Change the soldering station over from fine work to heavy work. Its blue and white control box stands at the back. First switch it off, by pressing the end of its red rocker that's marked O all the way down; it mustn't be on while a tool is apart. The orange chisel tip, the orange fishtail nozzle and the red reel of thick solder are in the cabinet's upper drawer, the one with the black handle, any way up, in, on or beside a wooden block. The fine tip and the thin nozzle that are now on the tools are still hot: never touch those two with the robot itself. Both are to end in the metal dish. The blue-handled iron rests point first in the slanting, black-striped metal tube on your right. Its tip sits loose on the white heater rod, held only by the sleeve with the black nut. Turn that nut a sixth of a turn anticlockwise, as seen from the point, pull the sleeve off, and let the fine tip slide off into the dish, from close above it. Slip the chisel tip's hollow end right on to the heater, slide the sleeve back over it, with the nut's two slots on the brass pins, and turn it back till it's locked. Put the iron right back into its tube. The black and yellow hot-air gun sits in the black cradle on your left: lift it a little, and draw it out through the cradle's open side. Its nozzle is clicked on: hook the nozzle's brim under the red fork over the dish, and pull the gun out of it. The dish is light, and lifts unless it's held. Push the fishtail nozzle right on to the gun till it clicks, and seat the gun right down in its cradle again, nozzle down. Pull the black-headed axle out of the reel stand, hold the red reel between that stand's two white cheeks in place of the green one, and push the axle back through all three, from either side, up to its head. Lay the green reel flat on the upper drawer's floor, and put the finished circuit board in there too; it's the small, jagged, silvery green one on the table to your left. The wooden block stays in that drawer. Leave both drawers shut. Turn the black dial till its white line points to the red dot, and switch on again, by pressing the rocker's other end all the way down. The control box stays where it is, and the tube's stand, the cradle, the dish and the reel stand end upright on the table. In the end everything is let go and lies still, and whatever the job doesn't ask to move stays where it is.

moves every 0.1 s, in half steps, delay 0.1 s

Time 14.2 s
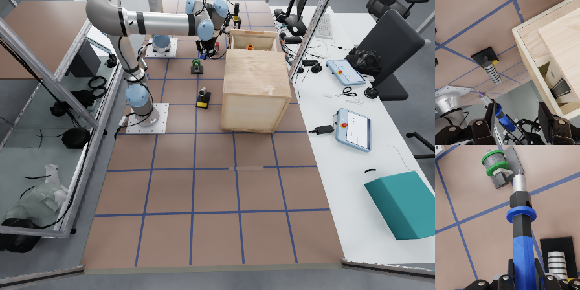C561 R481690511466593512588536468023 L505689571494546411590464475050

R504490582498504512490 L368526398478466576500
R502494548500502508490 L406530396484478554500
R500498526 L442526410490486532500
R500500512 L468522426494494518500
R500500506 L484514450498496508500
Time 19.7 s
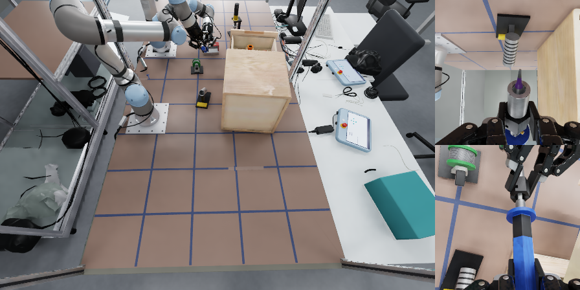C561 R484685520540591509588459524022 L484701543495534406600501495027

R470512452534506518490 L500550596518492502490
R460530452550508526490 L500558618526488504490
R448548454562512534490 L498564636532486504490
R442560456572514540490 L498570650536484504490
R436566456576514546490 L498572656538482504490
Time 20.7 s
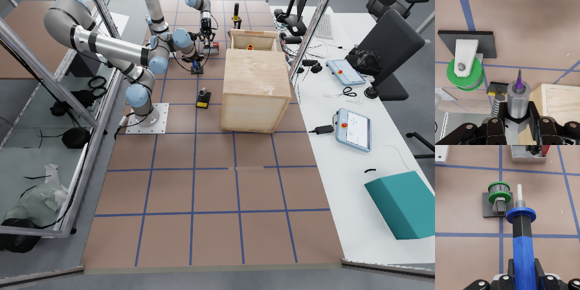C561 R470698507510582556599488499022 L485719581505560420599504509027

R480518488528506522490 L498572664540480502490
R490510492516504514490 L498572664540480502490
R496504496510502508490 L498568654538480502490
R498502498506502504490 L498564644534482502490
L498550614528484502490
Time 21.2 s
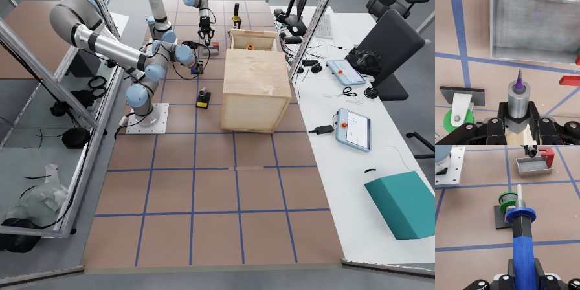C561 R466702505503574568600500496022 L485730606512575435598502520027

L498540588520488502490
L498526556514492500490
L498516532508496500490
L498508516
L498504508
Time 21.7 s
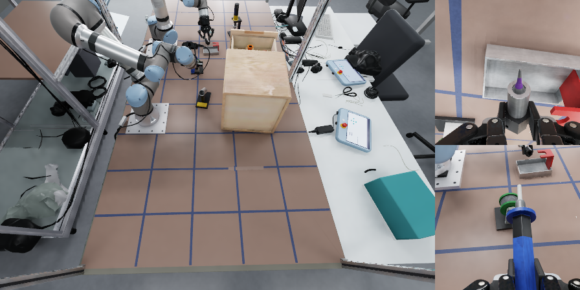C561 R466702505503573569600501495022 L485736618515581444597500526027

L498502504
hold
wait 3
L500508500508500502490
L500516500516500504490
L498532500534500508490
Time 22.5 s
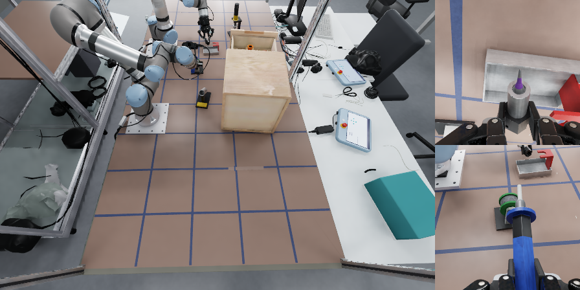C561 R466702504503573569600500495022 L484736619515582445596500526027

L498546500548502512490
L498542500556502512490
L500532502558502514490
L502518502554500512490
L502506500552500512490
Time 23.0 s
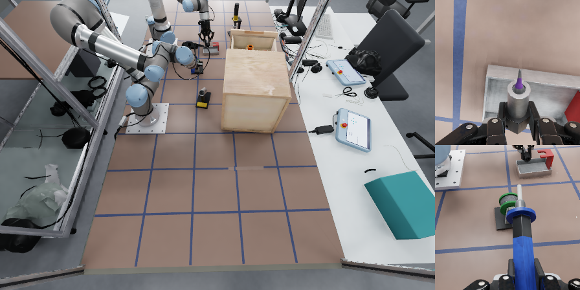C561 R466702505503573569600500495022 L484742619509594466597500525027

L502498500550500512490
L504492500548500512490
L504490500548500512490
L504490500548500512490
L504490500546500512490
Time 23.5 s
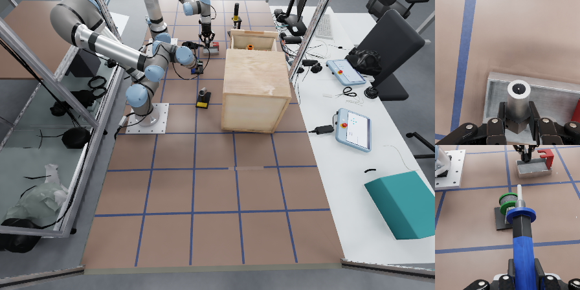C561 R466702505503573569600500495022 L484742619502600491597500525027

L502490500544500510490
L502490500532500508490
L502490500522500506490
L502486500514500504490
L502482498508500502490
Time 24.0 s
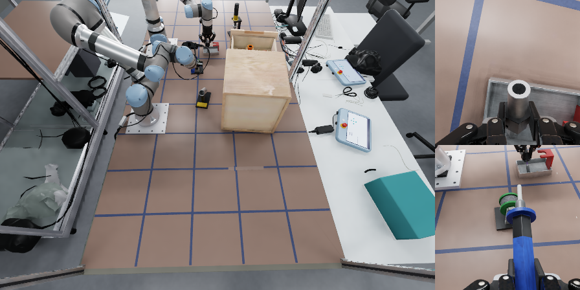C561 R466702505503573569600501495022 L484741620497599511597500525027

L502478498
L502474498
L502478498
L502484500
L502490500
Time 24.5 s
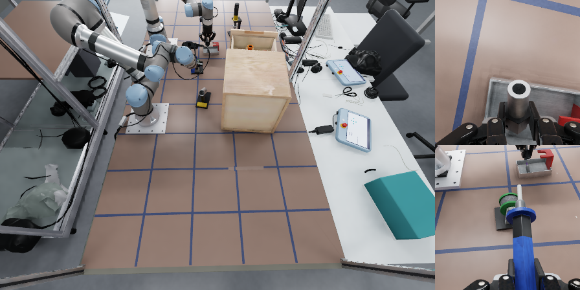C561 R466702505503573569600500495022 L484738619496599513597500525027

L502494500
L502496500
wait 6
L504472494500506498490
L508442490500512494490
L532436462508548478490
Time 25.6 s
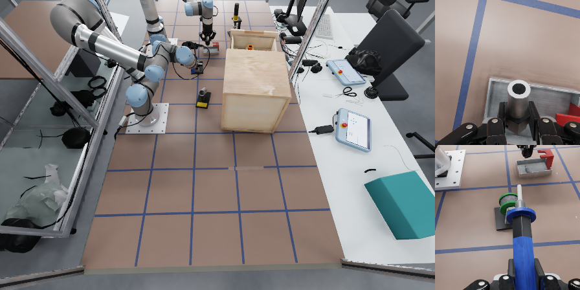C561 R466702505503573569600500495022 L484736619497599514597500524027

L556440436514582464490
L576462414528612452490
L586480402540630444490
L590506398556638442490
L588528396568640442490
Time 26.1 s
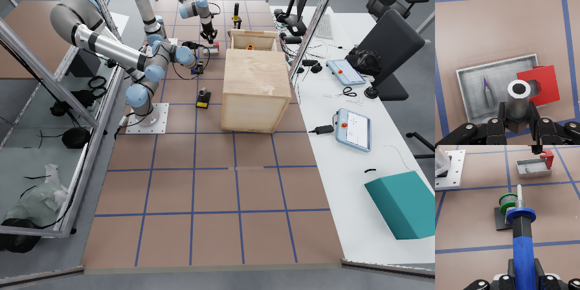C561 R466702505503573569600500495022 L493729610523596519596481481027

L582552400582634444490
L578568402594630444490
L570582408598616448490
L566590412604608450490
L548592430586584458490
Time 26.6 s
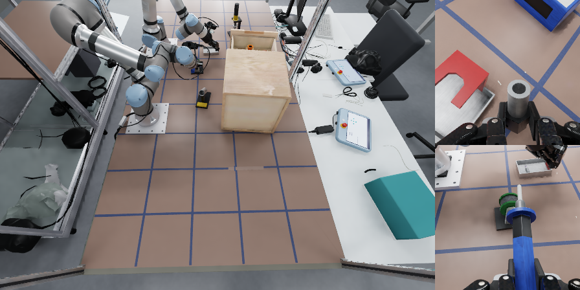C561 R466702505503573569600500495022 L506735597560576524558478422027

L530592446568562468490
L516578464548542476490
L504562480530524486490
L498540490516512492490
L498524496508506498490
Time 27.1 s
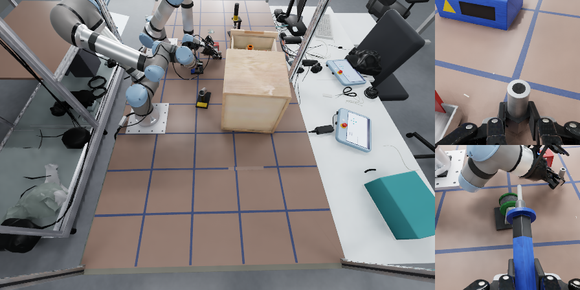C561 R466702505503573569600500495022 L512747590578558524530499404027

L498514498504502500518
L498508500502500500518
L498506500500500500518
L498504500500500500518
L498502500500500500514
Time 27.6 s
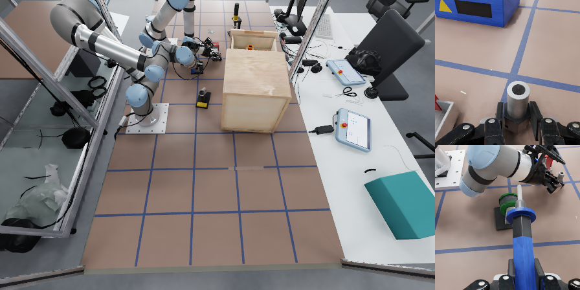C561 R466702505503573569600500495022 L511749589579556524528501404038

hold
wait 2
L480480494
L460460488
L450414476496500508482
L446374468490500518482
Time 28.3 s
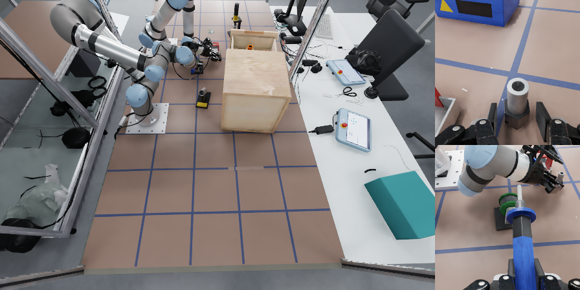C561 R466702505503573569600500495022 L509748589579557524528501404045

L464344462484498530482
L476364468486498528490
L490352468482498536500
L496384476486498528500
L504362472482498536500
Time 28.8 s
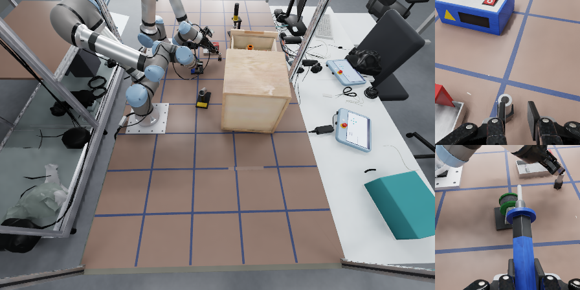C561 R466702505503573569600500495022 L505728584571568520529499404027

L510340468478498542500
L516314462476496550500
L516294458472496554500
L516280456472494558500
L514270454472494562500
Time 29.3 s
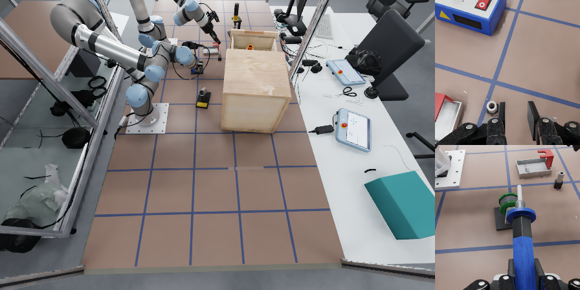C561 R466702505503573569600500495022 L508706578554583513530495405027

L516272448472494564500
L520278442472494564500
L534312420472492564500
L546348400474492564500
L566402372474492564500
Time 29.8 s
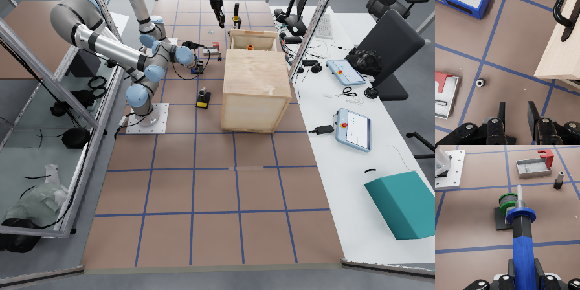C561 R466702505503573569600500495022 L512675569524597501535492407027

L582446348476492564500
L590496334476494564500
L594532328478494564500
L594570330478494564500
L592596334480494564500
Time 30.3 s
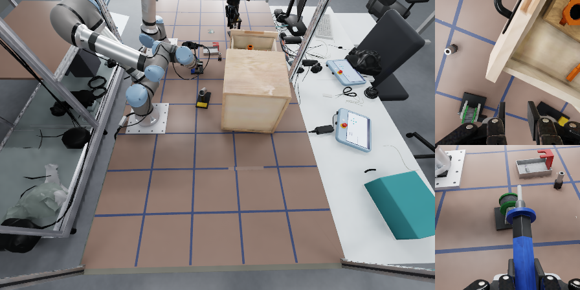C561 R466702505503573569600500495022 L524667547491599489541493409027

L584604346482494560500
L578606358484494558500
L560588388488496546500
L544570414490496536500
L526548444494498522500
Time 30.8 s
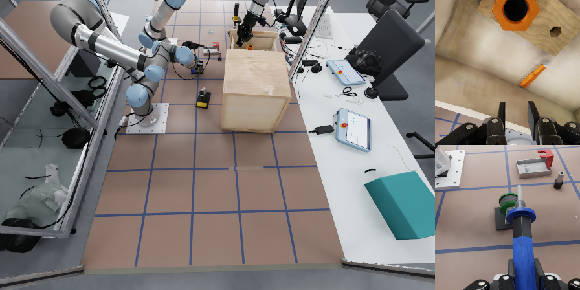C561 R466702505503573569600500495022 L537681525462590479545498411027

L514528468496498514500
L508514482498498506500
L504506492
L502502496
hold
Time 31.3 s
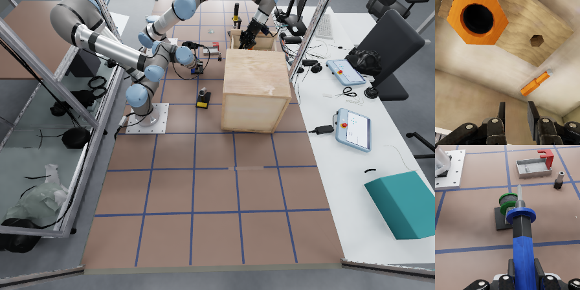C561 R466702505503573569600500495022 L540686520456587477546500411027

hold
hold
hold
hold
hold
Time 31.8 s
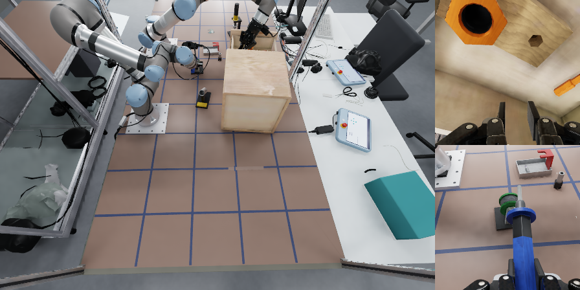C561 R466702505503573569600500495022 L540686520456587477546500411027

L504504488500484500540
L508508476500468498540
L520516448498430498540
L532524422496396500540
L536528412492380504526
